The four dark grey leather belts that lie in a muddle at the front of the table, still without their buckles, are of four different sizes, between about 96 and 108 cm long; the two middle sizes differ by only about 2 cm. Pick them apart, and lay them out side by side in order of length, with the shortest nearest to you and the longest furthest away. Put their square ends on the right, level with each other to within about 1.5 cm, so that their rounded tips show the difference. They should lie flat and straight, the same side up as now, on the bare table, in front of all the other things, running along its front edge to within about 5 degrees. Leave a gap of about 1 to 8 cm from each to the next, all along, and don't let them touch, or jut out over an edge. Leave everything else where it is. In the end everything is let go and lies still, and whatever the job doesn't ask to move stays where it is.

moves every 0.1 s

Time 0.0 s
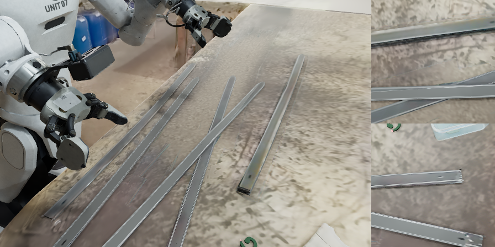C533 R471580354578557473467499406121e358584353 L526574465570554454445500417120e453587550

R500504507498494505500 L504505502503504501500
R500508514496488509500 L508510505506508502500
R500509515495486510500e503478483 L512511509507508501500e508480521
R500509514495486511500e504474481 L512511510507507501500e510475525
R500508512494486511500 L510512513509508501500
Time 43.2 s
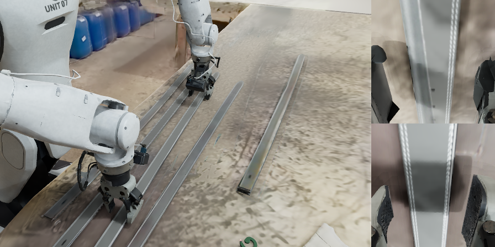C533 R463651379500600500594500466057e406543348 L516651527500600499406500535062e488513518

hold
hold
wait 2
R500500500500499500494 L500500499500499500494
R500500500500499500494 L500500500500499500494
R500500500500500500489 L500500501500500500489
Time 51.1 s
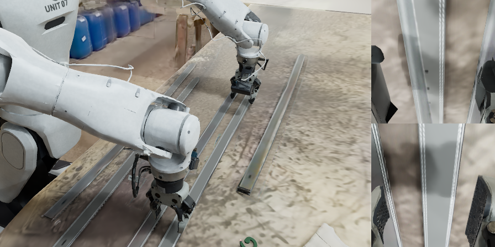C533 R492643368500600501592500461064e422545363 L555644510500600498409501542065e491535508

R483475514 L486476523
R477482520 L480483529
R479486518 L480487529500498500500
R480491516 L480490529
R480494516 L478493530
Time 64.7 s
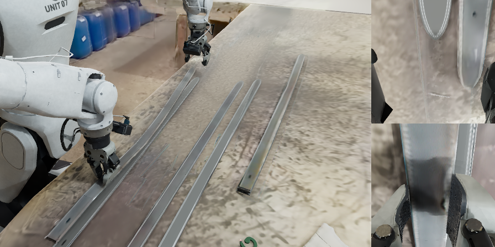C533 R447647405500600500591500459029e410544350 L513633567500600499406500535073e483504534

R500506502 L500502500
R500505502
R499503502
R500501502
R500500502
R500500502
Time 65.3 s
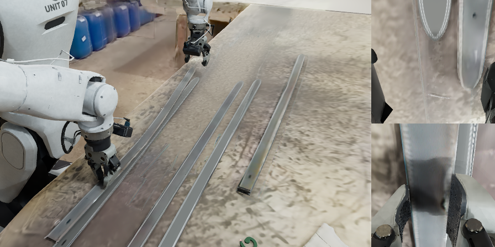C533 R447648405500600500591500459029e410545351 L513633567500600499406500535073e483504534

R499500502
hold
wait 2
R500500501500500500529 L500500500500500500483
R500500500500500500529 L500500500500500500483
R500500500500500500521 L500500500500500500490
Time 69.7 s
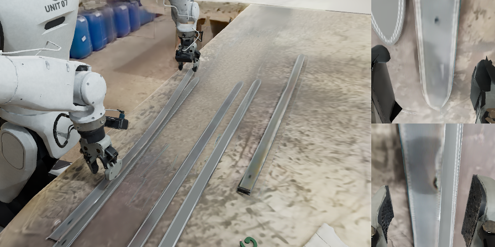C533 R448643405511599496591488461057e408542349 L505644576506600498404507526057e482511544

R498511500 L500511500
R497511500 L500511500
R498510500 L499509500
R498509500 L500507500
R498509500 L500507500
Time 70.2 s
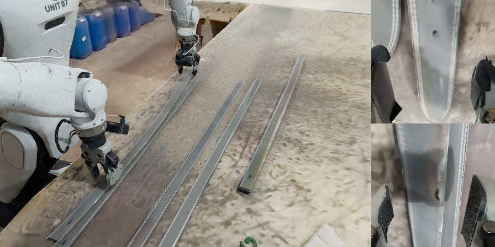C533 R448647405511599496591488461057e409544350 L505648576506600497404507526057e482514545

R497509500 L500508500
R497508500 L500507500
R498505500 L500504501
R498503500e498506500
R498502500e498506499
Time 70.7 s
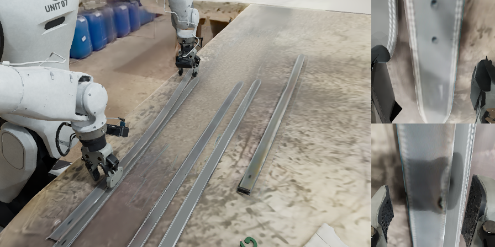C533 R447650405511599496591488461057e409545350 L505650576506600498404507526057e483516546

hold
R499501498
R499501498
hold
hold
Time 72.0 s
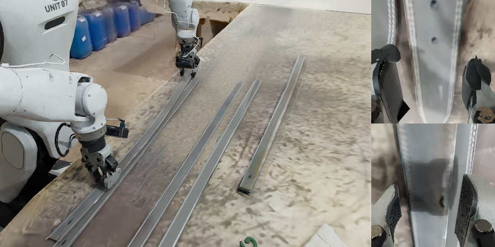C533 R447650405511599496591489460043e408546350 L505650576506600498404507526042e483516546

R500500501500500500489 L500500500500500500489
R500500500500500500489 L500500500500500500489
R500500500500500500489 L500500500500500500489
R500500500500500500489 L500500500500500500489
R500500500500500500489 L500500500500500500489
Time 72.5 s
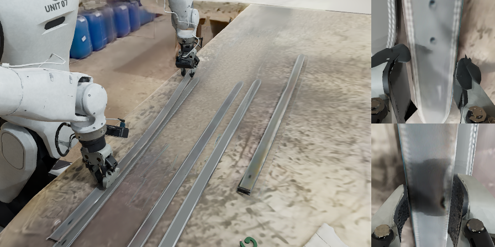C533 R447650405511599496591489460031e409546350 L505650576506600498404507526030e483516546

R500500500500500500490 L500500500500500500490
R500500500500500500494 L500500500500500500491
R500500500500500500494 L500500500500500500494
R500500500500500500494 L500501500500500500504
R500500500500500500504
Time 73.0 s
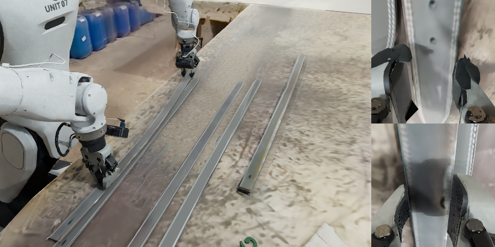C533 R447650405511599496591489460031e408546350 L505651576506600498404507526029e483516546

hold
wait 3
R500488501501499501490 L500489499500500501490
R501477501501499503490 L500478498
R504467501502498504490 L501467497501502502490
R505464502503498505490 L499463496501503504490
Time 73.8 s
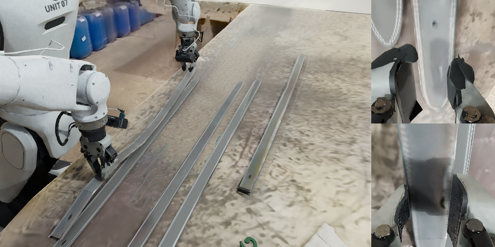C533 R446641406504600498593496463031e408542349 L504642575503600498404504528020e482509543

R505462500502499504490 L501461498501502503500
R504462498502499503490 L501461500501501502500
R503477497 L501476501
R500500500 L500500500
R500500500 L500500500
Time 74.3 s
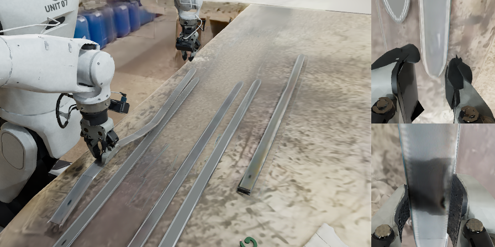C533 R447631407500600501593500463030e407536348 L505631575501600499404501529018e480501538

R499498500 L500497500
R502496499 L502496501
L501498501
L501498500
hold
hold
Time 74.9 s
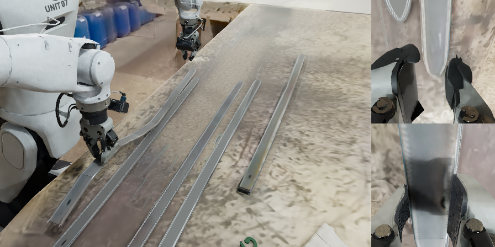C533 R447630407500600501593500464030e406536348 L505630575501600499404501529018e480501538

hold
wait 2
R492502497 L494500490500500500540
R485504493 L488501480500501500540
R477509488 L484502472500501500534
R474513486 L483502468499501500515
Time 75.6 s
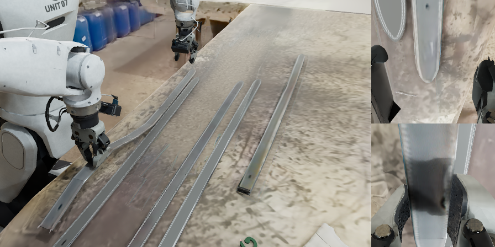C533 R442632404501600501593500464030e402537345 L500631567500600500405500530062e480498534

R474518485 L483502467499501500506
R476521486 L483502467
R483516490 L483502467
R489510495 L482502467499501500500
R495505498 L489501480
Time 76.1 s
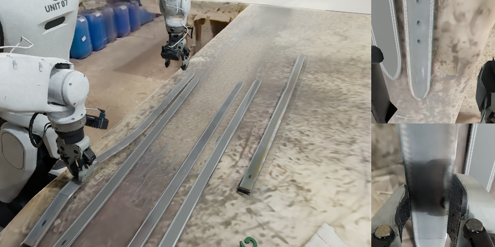C533 R434638399500600501593500464030e395539342 L491632553500600499405500531065e478494528

R493512496 L491501482
R491518494 L492501482
R489519493 L490502479499501500500
R493512495 L494501487
R496510497 L495501489
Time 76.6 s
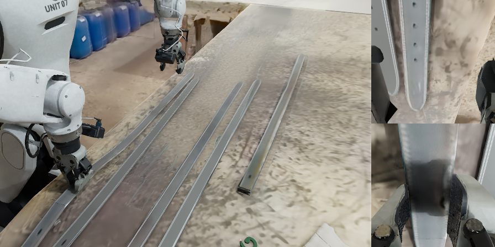C533 R432644397500600501593500464030e394541341 L487632545500600499405500531065e478492526

R497511498499501500490 L496501490
R497511498 L496501489500501499500
R497509500 L497501491
R498507500 L497500492
R498507500 L497500493
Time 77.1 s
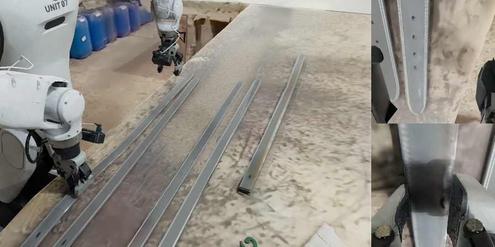C533 R431647396501600500593499463030e394543341 L485632542501600499405501532065e478492525

R498508500 L498501493
R498508500 L498501493
R498506500 L499501494
R498503501 L499500497
R498502501
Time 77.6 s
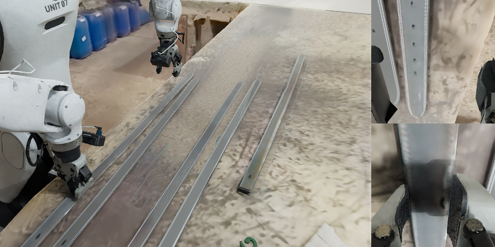C533 R431649396501600500593499463030e394544341 L484633540501600499405501532065e477491524

R498502501
R498502501
R498502501
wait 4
R499500499
R498500497500498500490
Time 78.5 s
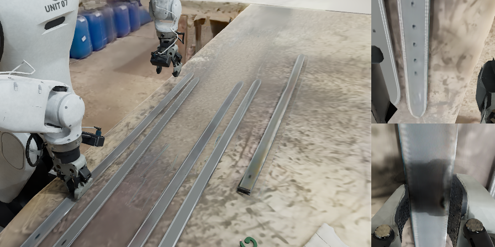C533 R430650396500600500593500463030e395544342 L484632539501600499405501532065e477491524

R498500496500497500490
R498500495500497500490
R497500494500497500490
R497500494
R498499496
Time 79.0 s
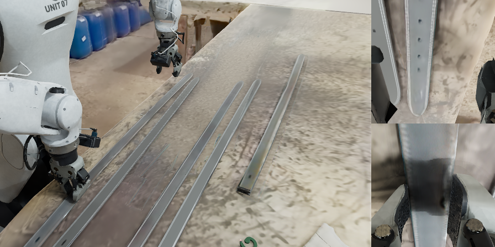C533 R429650395500600500595500469030e393544341 L484632539501600499405501532065e477491524

R499499498
R500499498
R500499498
R500499498
hold
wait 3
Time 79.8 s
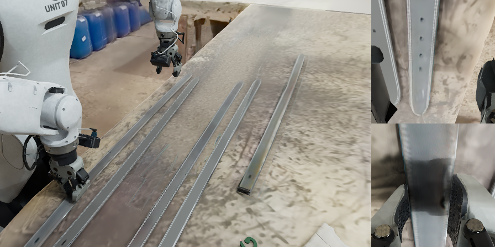C533 R429650394500600500595500469031e393543341 L484632539501600499405501532065e478492524

R500501500 L501512491500501500483
L502522483500502500483
L499517486500501501490
L498517492
L499520495
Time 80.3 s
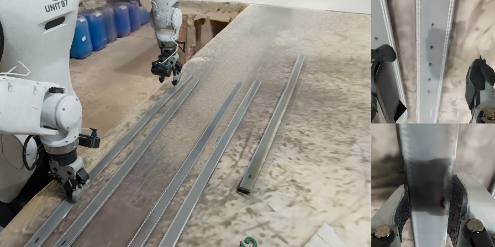C533 R429650394500600500595500469031e393543341 L485640534502600500406502533049e482498523

L498520495499501501500
L499514497
L499512500
L499511501
L498510501
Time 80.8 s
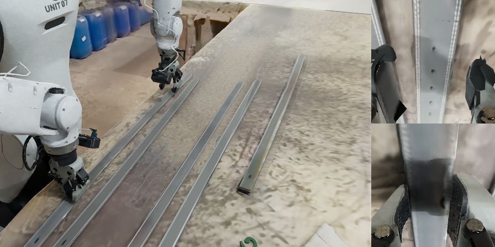C533 R429650394500600500595500468031e393543341 L485647533501600499406502534049e485504524

L499509500
L499508500
L499508501
L499508501
L499507501
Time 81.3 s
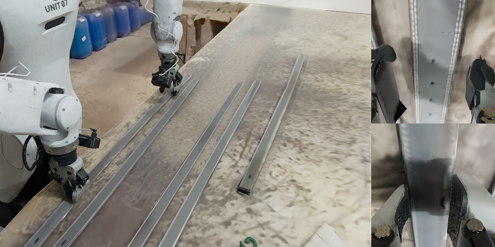C533 R429650394500600500595500468031e393543341 L485650533501600499406501534049e486508524

L499504501
L499502501
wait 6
L500501500
hold
hold
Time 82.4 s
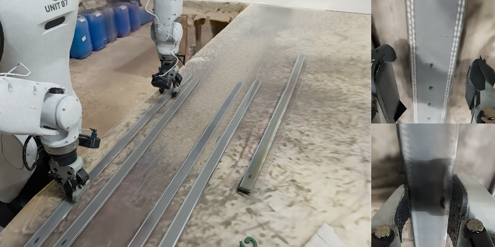C533 R429650394500600500595500468031e393543341 L485651533501600499406501534049e487509525

hold
hold
hold
L500501500
hold
hold
hold
hold
hold
L500502500
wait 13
L500501500
hold
hold
hold
hold
hold
R500500500500502500504 L500500500500500500494
R500500500500504500500 L500500500500500500494
R499500500500505500500 L499500500500500500489
R500500500500506500500 L498500501501500501489
R499500500501505500500 L497500501501500501489
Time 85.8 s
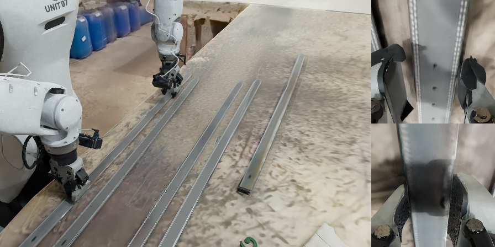C533 R429650394500600500593500463031e393544341 L486651533502600499406502534035e487509524

R499500499501504500500 L496500501500500501489
R500500498500503500500 L496500501500500501489
L496500501500500501489
L496500501500500501489
L496501501500500501494
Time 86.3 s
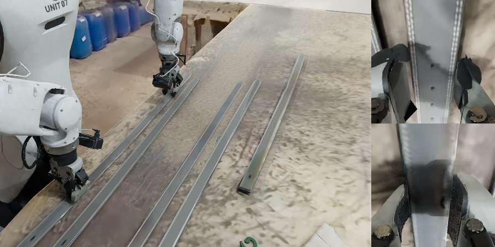C533 R429650394501600500592500460031e392544341 L486651533502600499406502534031e486509524

L496501501500500501494
L496500501500500501494
L496500501500500501504
L496500501
L496500501
L496501501
L497501501
L497500501
L497500501
R500490500500500500490 L497491501500500501490
R500480501 L496481500
